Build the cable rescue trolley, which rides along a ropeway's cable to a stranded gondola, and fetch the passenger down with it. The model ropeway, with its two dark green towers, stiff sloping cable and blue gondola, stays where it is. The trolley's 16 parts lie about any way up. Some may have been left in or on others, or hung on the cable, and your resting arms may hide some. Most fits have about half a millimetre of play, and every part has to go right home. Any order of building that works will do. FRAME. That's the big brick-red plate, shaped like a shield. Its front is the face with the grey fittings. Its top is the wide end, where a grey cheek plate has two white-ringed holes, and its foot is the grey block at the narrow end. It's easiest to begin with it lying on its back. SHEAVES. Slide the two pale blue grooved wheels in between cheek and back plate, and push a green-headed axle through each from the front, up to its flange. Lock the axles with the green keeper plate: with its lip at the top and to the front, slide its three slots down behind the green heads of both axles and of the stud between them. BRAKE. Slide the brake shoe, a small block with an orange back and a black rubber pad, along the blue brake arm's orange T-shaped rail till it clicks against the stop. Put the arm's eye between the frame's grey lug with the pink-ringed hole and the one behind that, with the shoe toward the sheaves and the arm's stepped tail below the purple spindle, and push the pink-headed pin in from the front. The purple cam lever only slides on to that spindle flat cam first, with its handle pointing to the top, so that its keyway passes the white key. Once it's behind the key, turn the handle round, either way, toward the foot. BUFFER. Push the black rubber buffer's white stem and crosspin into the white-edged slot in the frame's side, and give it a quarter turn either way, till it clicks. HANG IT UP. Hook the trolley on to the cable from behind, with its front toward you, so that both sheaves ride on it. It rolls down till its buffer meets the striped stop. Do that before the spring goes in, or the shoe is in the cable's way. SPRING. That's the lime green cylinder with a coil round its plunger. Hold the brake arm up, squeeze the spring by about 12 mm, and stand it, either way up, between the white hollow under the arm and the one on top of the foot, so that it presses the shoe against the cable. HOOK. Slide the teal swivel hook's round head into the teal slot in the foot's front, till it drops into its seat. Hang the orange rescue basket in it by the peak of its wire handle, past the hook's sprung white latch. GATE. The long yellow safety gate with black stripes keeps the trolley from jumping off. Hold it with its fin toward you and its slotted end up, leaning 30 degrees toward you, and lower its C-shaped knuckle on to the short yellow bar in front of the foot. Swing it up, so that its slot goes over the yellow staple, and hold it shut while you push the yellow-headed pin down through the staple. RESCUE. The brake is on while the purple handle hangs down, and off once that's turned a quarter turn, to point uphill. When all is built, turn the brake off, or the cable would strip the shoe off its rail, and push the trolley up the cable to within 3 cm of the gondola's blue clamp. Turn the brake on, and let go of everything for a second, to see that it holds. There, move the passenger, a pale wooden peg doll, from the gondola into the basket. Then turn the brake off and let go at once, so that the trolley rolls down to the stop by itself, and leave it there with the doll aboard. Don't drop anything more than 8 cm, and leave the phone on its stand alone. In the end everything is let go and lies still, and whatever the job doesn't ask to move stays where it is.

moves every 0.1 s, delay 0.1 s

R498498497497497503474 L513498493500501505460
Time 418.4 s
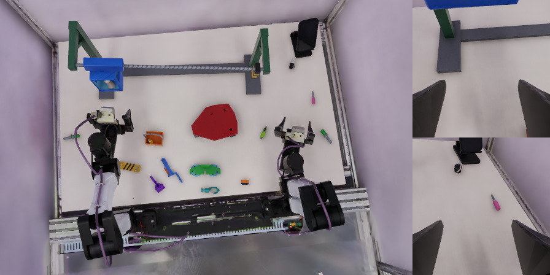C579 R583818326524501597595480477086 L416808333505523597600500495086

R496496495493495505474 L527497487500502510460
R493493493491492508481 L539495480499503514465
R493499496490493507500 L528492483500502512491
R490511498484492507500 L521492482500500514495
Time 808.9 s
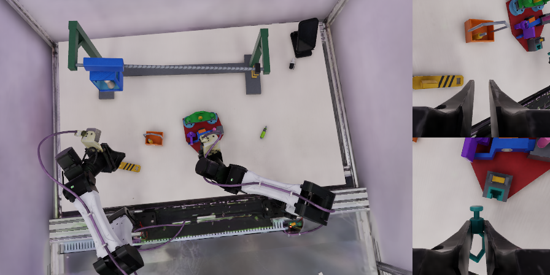C579 R496827291465575557593518533017 L424803293543561567587452489017

R509507517500517500490
R508510513501511499490
R506509511502507499490
R505509510502505499490
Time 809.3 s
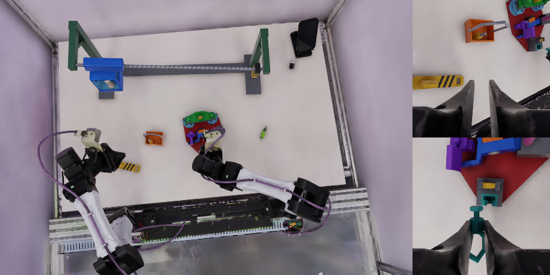C579 R496829293473576559596520520017 L424803293543561567587452489017

R506510510502505499490
R506506510502504499490
R506506509503504499490
R506506509503503499490
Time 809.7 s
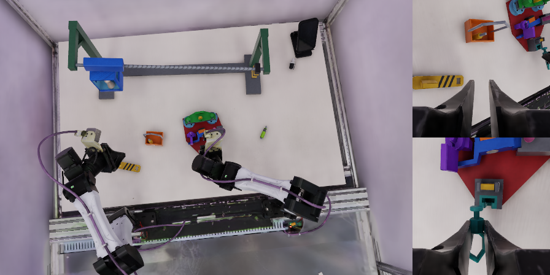C579 R496832294473576559596520518017 L424803293543561567587452489017

R506505508503503498490
R506506508502503498490
R505506508502503498490
R506505508502503498490
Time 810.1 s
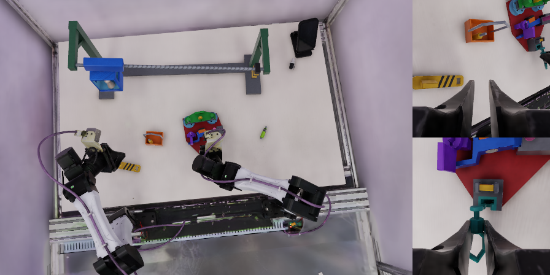C579 R496834294473576559596520518017 L424803293543561567587452489017

R507504508502503498490
R507502508502503498490
R506500508503503498490
R507500508502503498490
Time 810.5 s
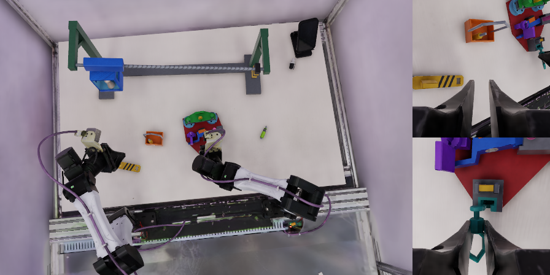C579 R496835294473576559596520518017 L424803293543561567587452489017

R507500508502503498490
R507501507502503498490
R505501505502502498490
R503501502
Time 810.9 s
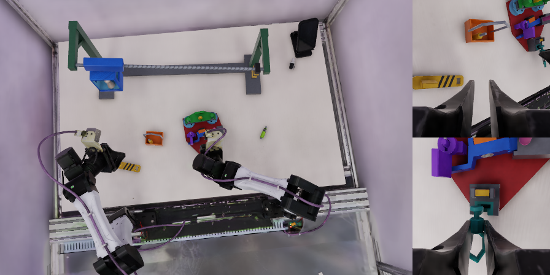C579 R497835296475575561597520516017 L424803293543561567587452489017

hold
hold
hold
hold
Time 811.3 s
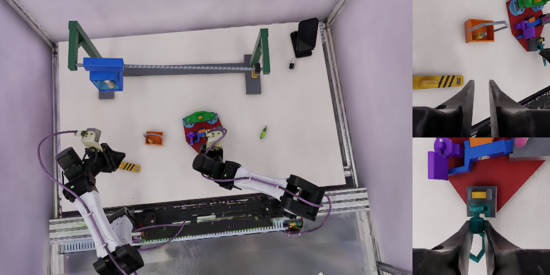C579 R498835296476575562597518515017 L424803293543561567587452489017

R501500498500500503490
R502500497500500507490
R501500497500500507490
R496493499501500508490
R496492500500500505490
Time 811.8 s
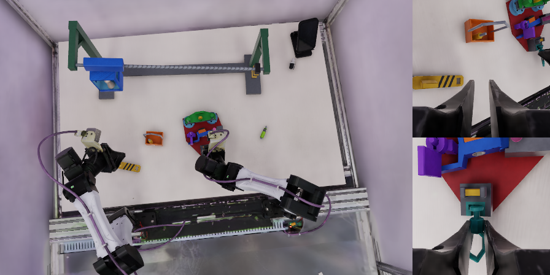C579 R499837296475574563597520515016 L424803293542561567587452489017

R496492500500500505490
R496492500499500505490
R496492500499500504490
R496492500499500504490
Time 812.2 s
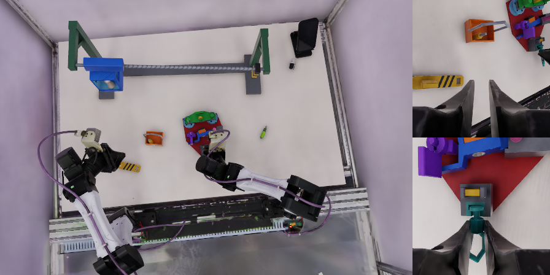C579 R499837296474573563597521515017 L424803293542561567587452489017

R496494499500499503490
R496496498
R497498498
R498500498
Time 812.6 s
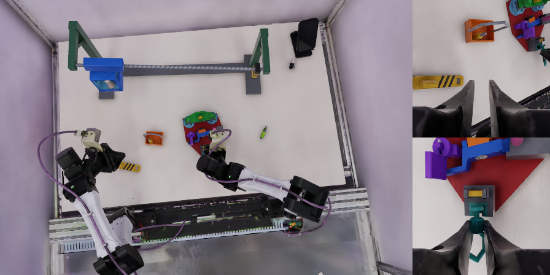C579 R499835296472573563596524515017 L424803293542561567587452489017

R498500499
hold
hold
R500502500
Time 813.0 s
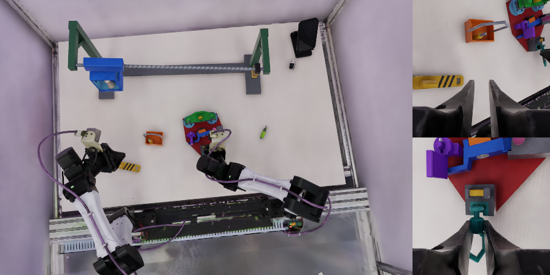C579 R498835296472573563596524515017 L424803293542561567587452489017

R500504500499500499490
R501506500
R502508499499500497490
R502509499499500497490
R502511499499500496490
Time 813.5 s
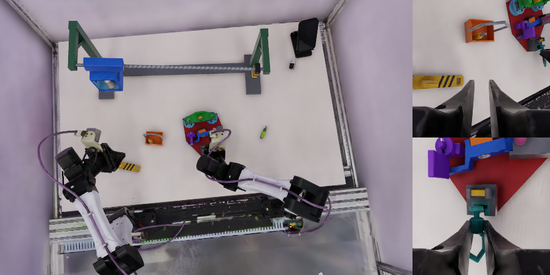C579 R498835296471573562596525515017 L424803293542561567587452489017

R503513499498500496490
R504515499498500495490
R503512499498500496490
R503510499499500496490
R503509499499500497490
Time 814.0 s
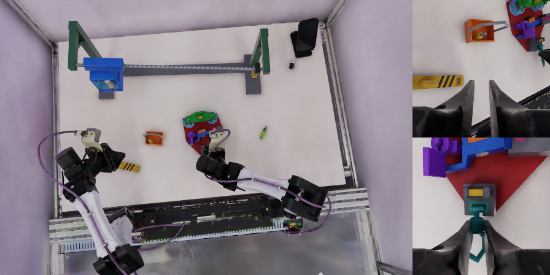C579 R498837295472574562596523515017 L424803293542561567587452489017

R503509499499500497490
R503508500499501497490
R503508499499500497490
R502508500
R502505500
R502503500
